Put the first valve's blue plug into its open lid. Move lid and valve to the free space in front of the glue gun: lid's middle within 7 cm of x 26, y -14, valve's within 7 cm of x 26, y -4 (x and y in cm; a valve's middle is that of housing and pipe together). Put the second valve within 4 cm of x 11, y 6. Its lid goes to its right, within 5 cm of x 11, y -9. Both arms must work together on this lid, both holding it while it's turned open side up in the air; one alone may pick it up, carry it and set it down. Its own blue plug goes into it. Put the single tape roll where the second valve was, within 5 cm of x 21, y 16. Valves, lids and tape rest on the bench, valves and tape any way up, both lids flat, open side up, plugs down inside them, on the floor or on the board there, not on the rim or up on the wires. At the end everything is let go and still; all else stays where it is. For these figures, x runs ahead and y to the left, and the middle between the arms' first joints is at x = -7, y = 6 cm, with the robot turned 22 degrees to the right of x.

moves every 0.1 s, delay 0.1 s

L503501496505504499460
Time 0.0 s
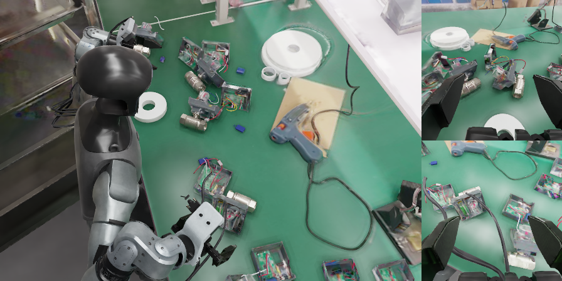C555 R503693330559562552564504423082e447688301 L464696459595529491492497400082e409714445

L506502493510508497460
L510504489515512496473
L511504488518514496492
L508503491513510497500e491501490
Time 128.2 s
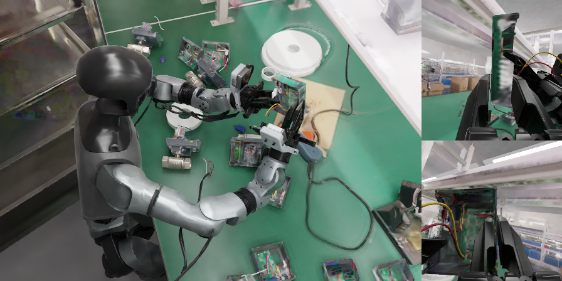C555 R548665393537438569578480441003e498689336 L541676402572448455442491419021e466708443

R499508503487502510498 L496508497486502510490
R499508503484502512498 L495509497484502512490
R500511504483502513498 L495510496482502514490
R499511505483502514498 L494510496482502514490
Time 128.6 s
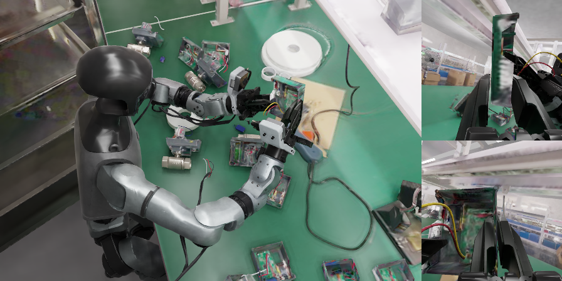C555 R547667394544455577579479443003e496681328 L539677401577449461443472423021e464710442

R500511502483503514498 L495511496482503515490
R500514504483502515498 L495510495482503515490
R501512502484503515498 L495511495482503515490e494514490
R502514501484503516498 L496511495483503516490e494514490
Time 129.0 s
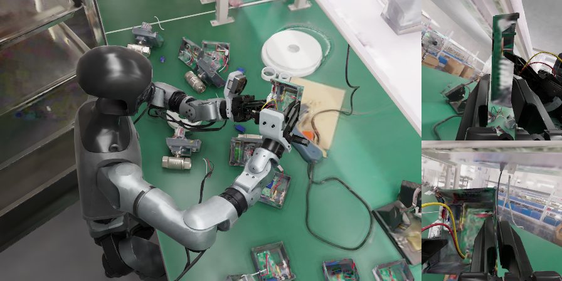C555 R547669395552480583581480445003e492673323 L537680400584455470448448432021e463714441

R502515501484503516498 L496510496484503516490
R501513501485503516498e497492500 L496509496485503516490
R502516501484503516498e499493502 L496510496484503516490
R502515500484503516498 L495509496484504516490
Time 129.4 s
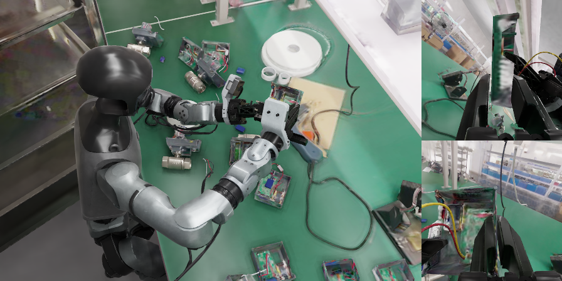C555 R547673395556506583582484445003e490667323 L536683399591466476458427445021e461717438

R502513500484503516498 L495508496484504516490
R502515500485503516498 L496509496484504516490
R502516499486503515498 L496509495485503515490
R503514498490503512498 L497509496490503512490e498508489
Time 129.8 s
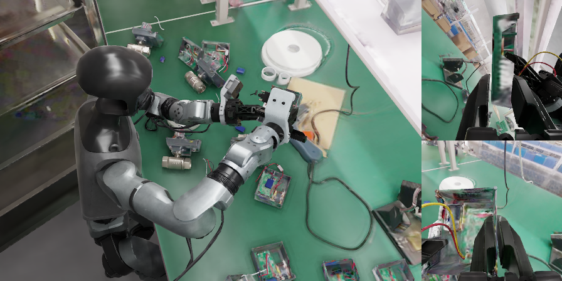C555 R547676396555531578583488446003e491663326 L535684398595478478471412462021e461719436

R502511499492502510498 L497507497491502511490e498507489
R502511499492502510498e507501513 L497506497491502510490
R502510499491502510498e508501515 L497505497491502510490
R503505498494502507498 L497504498493502507490
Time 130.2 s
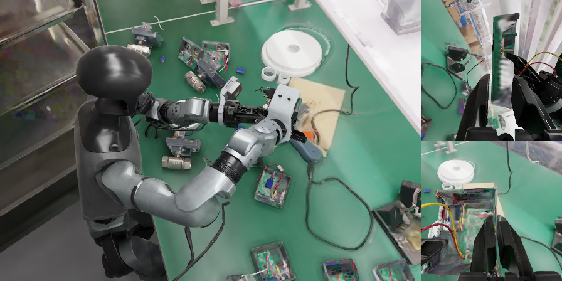C555 R547679395552546572583493444003e492661330 L534686398597488479482406472021e462720432

R502506499494502506498 L497503497494503507490
R502506499494502506498 L497503497494502507490
R503507498493502506498 L498503497493502508490e500505488
R503509497493502507498 L498504496493502508490e500506486
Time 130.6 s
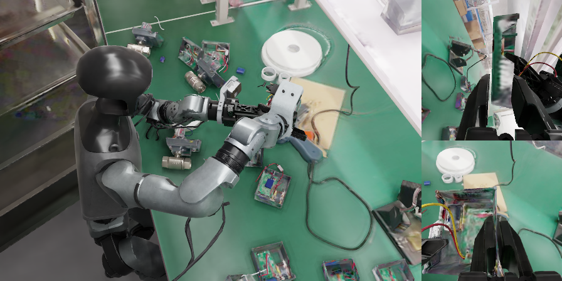C555 R547681396549555568583496444002e494660334 L533687398598494479490403479021e462720431

R503508498494502506498 L498504498494502506490
R503507498494502506498 L498504498495502506490
R502509498494501507498 L498504497494502507490
R502509498493501507498 L498505496494503508490
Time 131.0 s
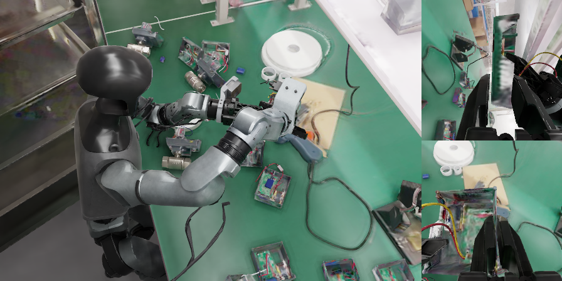C555 R547682396546563563582498443002e494658339 L533687398598499478496401487021e463721428

R503509497493502507498 L498505496494502507490e500503487
R503508496494502505498 L498504496495502506490e499504486
R503507497495502505498 L498504495495502506490
R503507498495502505498 L498503497496502505490
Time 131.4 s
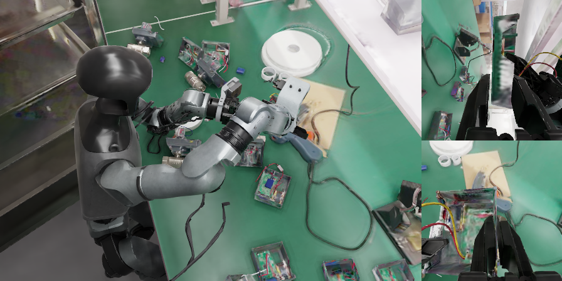C555 R547684395541570558582500442002e494656344 L532688397597505476504400494021e463722424

R504506497495502504498 L498503497496502505490
R503505497496501503498 L498503495497502503490
R503504495497502501498 L498502496e499502493
R503504496 L498502496
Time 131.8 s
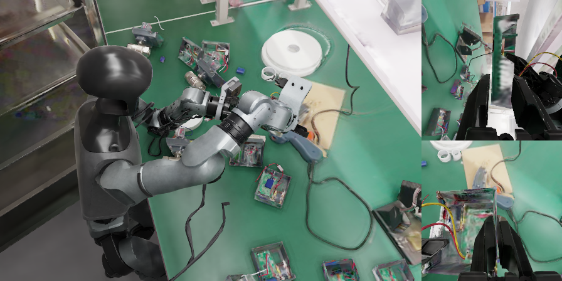C555 R547684396538574556581502442002e494655349 L532688398597508476508400498021e464722423

R503504497 L499502496
R503503498 L499501497
R503503498 L499501496
R503503498 L499502496
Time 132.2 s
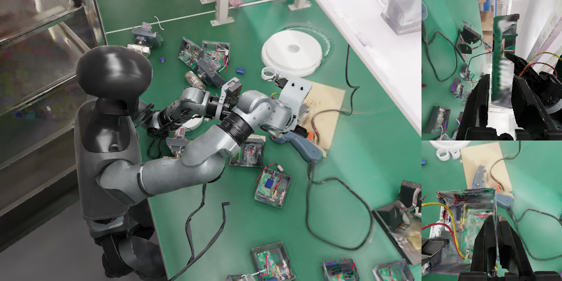C555 R547685396538574555581502441002e494655349 L532688397597509475509400498021e463722422

R504503498 L499502497
R503503498 L499501497
R503503498 L499502496
R503503498 L499502496
R503503498 L499502496
R503503498 L499502496
R503503498 L499502496500501500514
R503503498 L499501496501501500514
R503503498 L499502497500501501512
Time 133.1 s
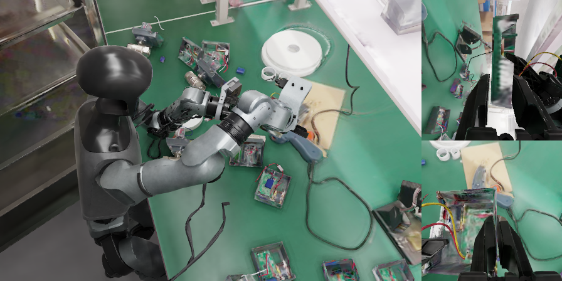C555 R547685396538574555581502441002e494655349 L532688397597508476508400498027e463722422

R503503499 L499504497
R503502499 L499503497
R503502498 L499503497
R504502498 L499503497
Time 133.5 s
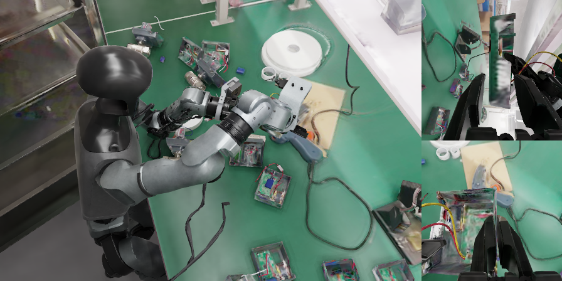C555 R546685396538575555581502441002e494655349 L532688397597508476508400498034e463722422

R504502498 L493502499
R504502498 L487502500
R504501498 L483502501
R504501498 L483504503
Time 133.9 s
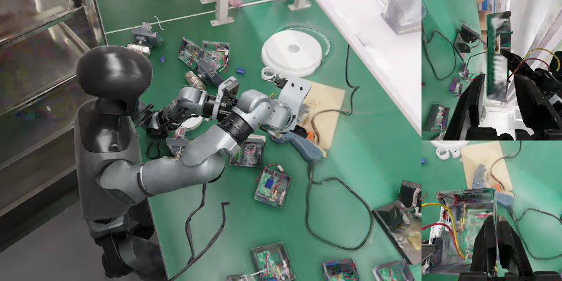C555 R546685396538575554581502441002e494655349 L530687397597507475507400499034e463723422

R504502498 L483503503
R504501498 L484503503e491507496
R504501498 L484505503507501501500e492506500
R504501498 L484506503514501500500
